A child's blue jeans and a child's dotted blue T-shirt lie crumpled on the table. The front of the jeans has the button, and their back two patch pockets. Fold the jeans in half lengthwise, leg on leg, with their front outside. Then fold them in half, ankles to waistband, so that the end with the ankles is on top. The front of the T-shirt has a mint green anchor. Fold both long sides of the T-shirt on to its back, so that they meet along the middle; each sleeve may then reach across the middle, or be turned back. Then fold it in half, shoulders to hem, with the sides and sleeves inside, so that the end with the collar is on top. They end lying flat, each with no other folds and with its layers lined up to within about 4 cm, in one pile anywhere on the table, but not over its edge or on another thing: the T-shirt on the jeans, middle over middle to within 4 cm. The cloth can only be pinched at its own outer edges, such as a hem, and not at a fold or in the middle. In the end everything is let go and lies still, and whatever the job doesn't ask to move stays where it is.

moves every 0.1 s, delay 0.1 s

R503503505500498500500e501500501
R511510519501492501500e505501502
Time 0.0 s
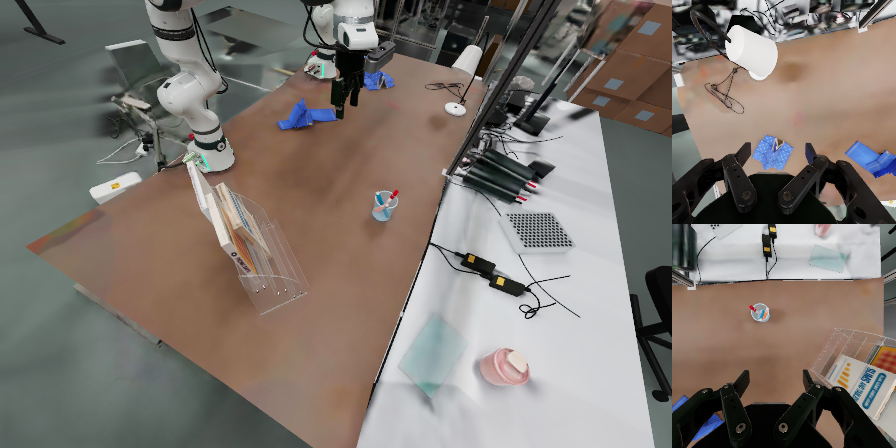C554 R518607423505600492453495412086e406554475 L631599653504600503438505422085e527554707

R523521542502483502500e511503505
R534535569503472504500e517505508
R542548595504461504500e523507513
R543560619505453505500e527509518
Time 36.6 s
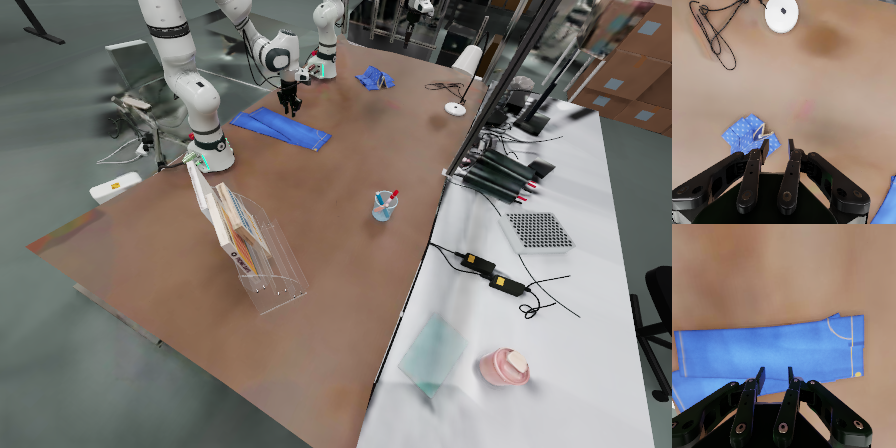C554 R455696559498600498584500445041e394552499 L609645670500600503476503403033e505548719

R462495523503502498500 L474536517497488499500
R462495523503503498500 L474536517497488499500
R461495524503503498500 L475536516497487499500
R461495524503503498500 L475536516497487499500
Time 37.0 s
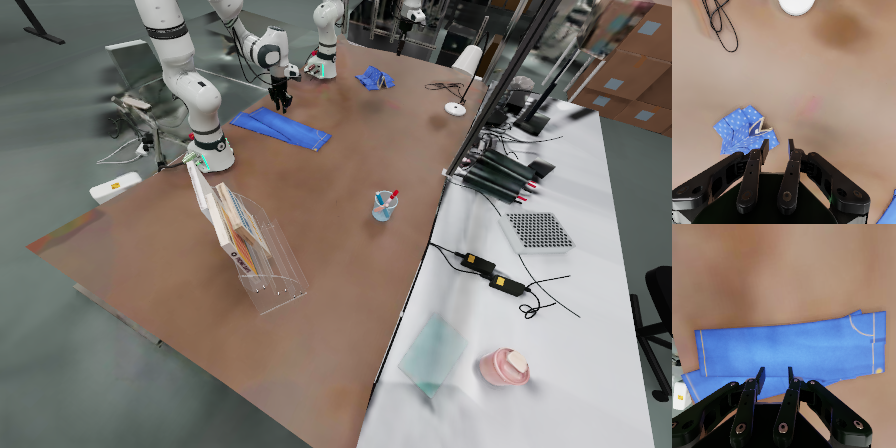C554 R442696567499600497583500444041e390551499 L602658675499600503487503401033e502548721

R461495525503503498500 L476536516497487499500
R461496525503503499500 L477536515497488499500
R461496525503503499500 L477536515497488498500
R461497525503503499500 L478536515497487498500
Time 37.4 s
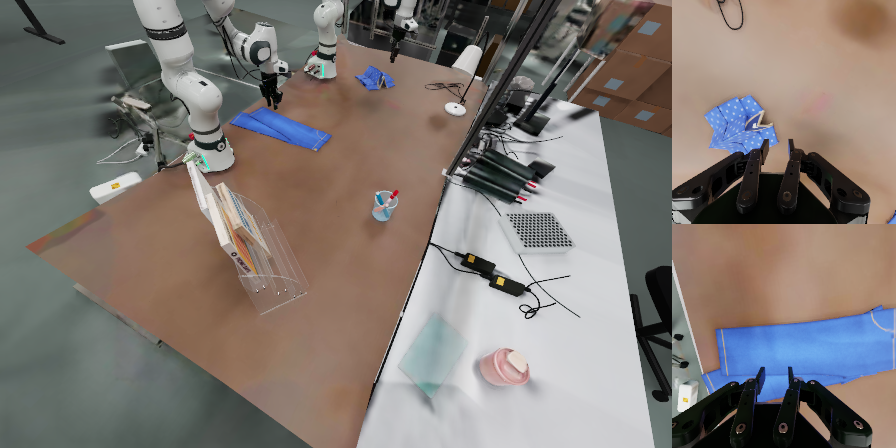C554 R430696574500600497582499442041e387551499 L596670679499600502498502400033e501548721

R460497525503504499500 L478537514498487498500
R460497526504504500500 L480537514498487498500
R460498526504503500500 L481538513498487499500
R463499525503503500500 L484538511498488499500
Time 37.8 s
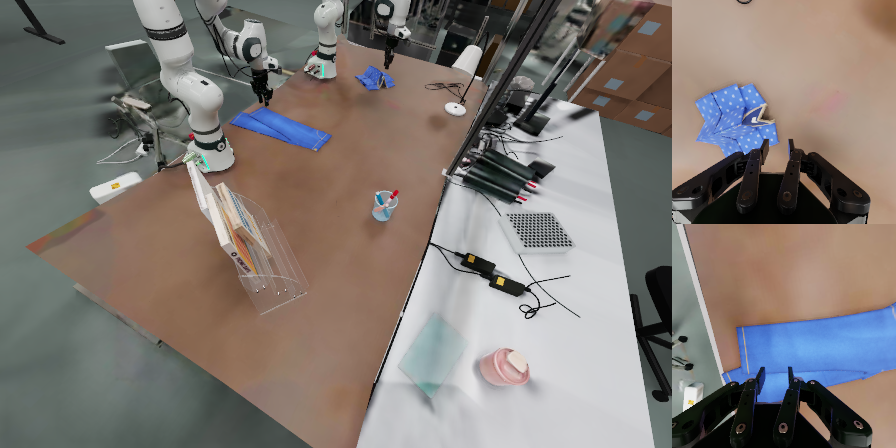C554 R417696580500600497580498441041e385551500 L590681683499600501510501400033e502548721

R467500524503503501500 L488535508498489499500
R473501522503503501500 L491531506499491499500
R483501519503503501500 L494521504499493499500
R486502518503502501500 L496517503499494499500
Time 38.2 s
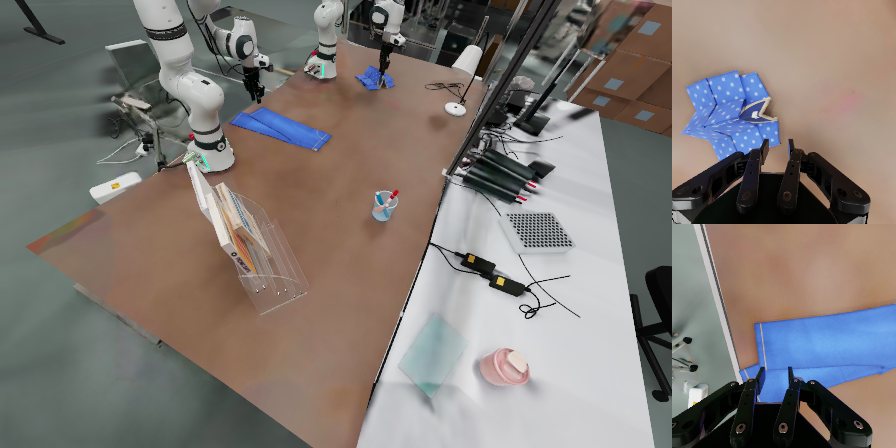C554 R408696584501600498579498439041e383551501 L587690686499600501518501402033e505548720

R488502517502502501500 L497515502499495499500
R488502517502502501500 L497514502499495499500
R488502517 L497514502499495499500
R489502517 L497513502499495499500
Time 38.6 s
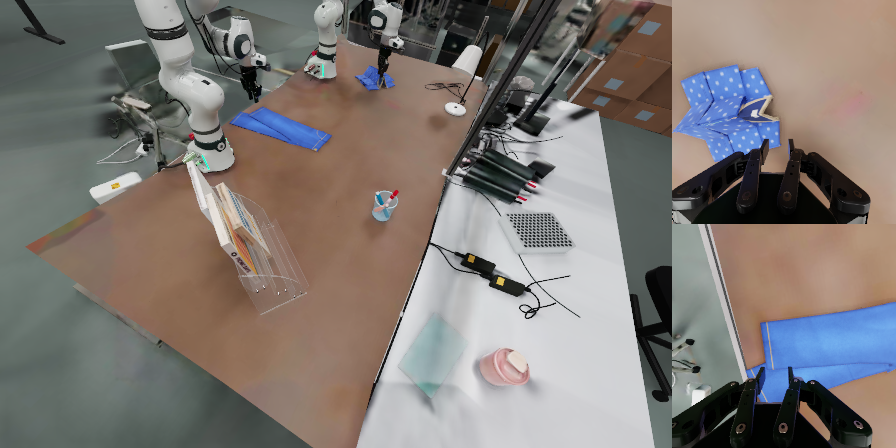C554 R405696585501600498578498438041e383551502 L586693686500600501520501402033e507548719

R490502516 L497512502499496500500
R491502516 L497512502499496500500
R492502515 L497511502499496499500
R494502514 L498508501499496499500
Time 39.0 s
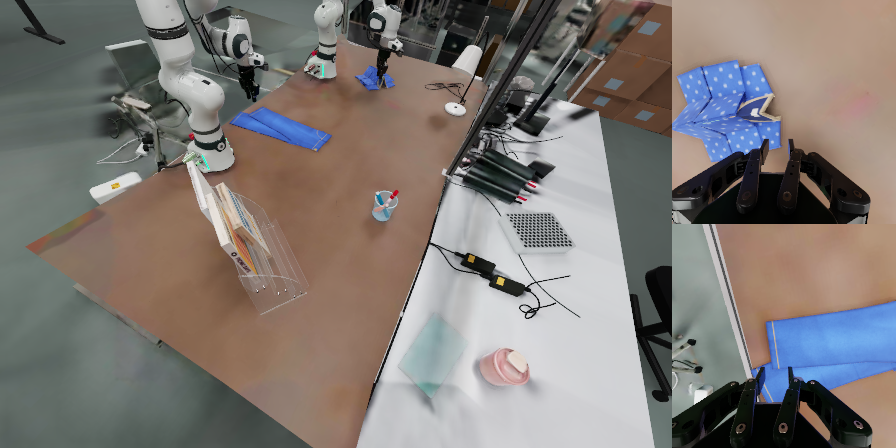C554 R402697587501600498578498438041e383551503 L585697687499600501523501403033e509549718

R497502512 L498506501499497499500
R498501511 L499503500
R499501510 L500502500
R499501510 L500502500
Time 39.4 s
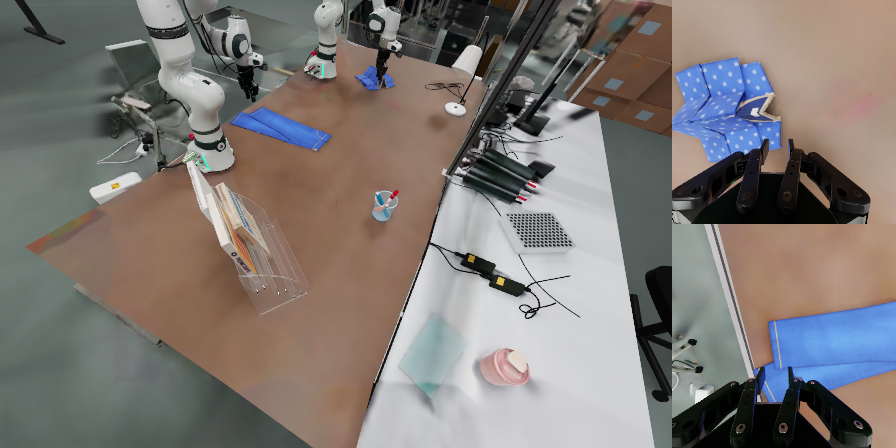C554 R402697588500600498578498437041e383551504 L585698687499600501524501403033e510549718

R499501510 L499502500
R500501509 L499502500
R500501506 L499502500
R501501503
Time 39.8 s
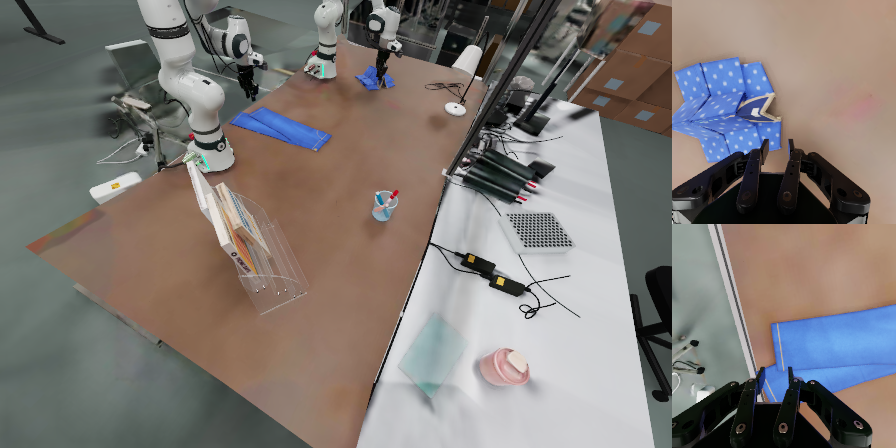C554 R401697590500600499578499438041e383552504 L585698687500600500525500403033e510549718

hold
hold
hold
hold
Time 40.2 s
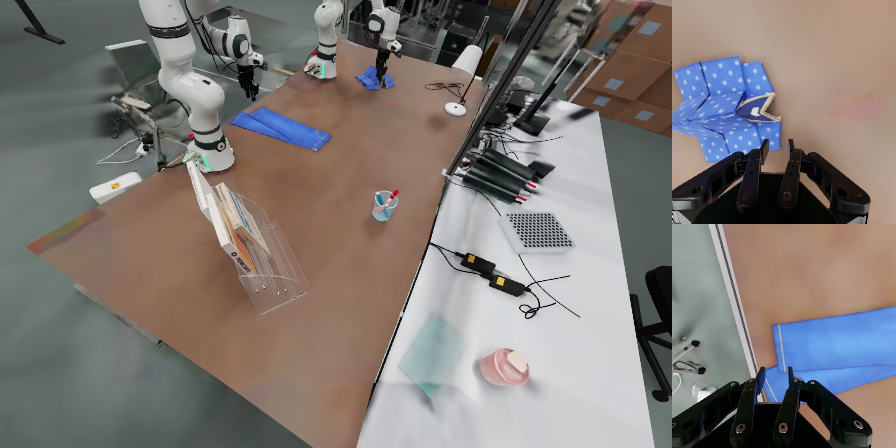C554 R401697590500600500578500438041e384552505 L585698687500600500526500403033e510549718

hold
hold
hold
hold
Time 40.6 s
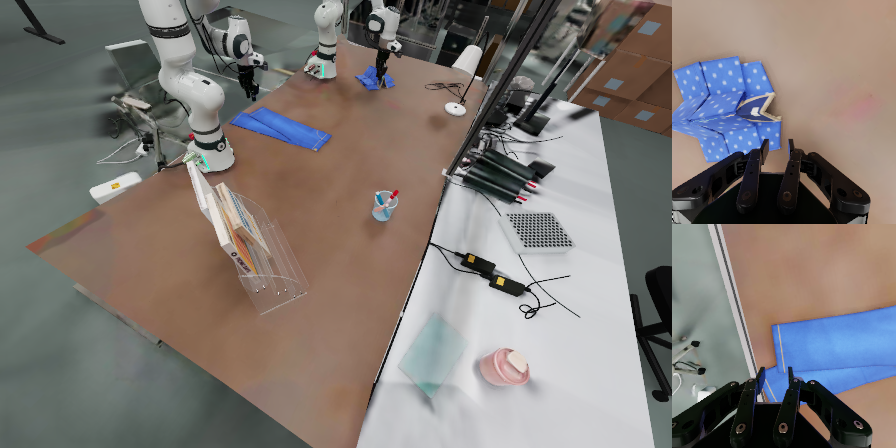C554 R401697590500600500578500437041e384552506 L585698687500600500526500403033e511549718

R501510501500498500500 L500510500
R502521503500496500500 L500519501
R502531504500494500500 L499529501
R501538504500493501500 L498533502501501501500
R501531504499495501500 L499526502
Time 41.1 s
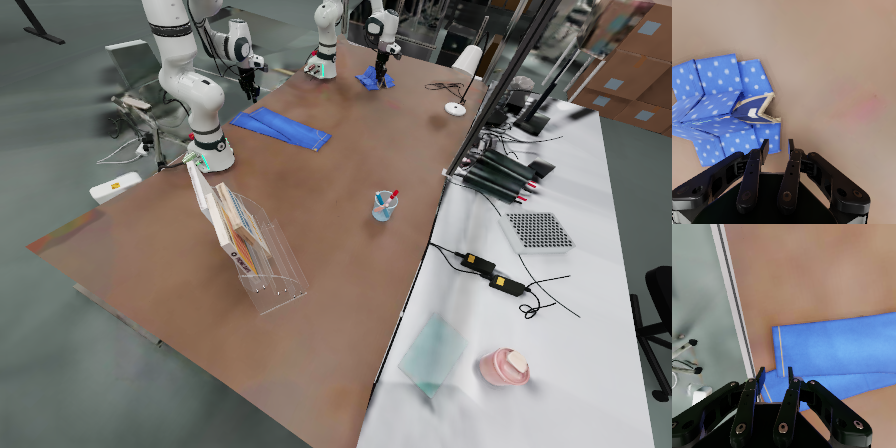C554 R402703591501600501581499441041e387553510 L585704687501600499526499403033e515550716

R501528503499496501500 L500523501
R503524504500497501500 L502519501
R503521504500497501500 L504517500
R503519503 L504515500
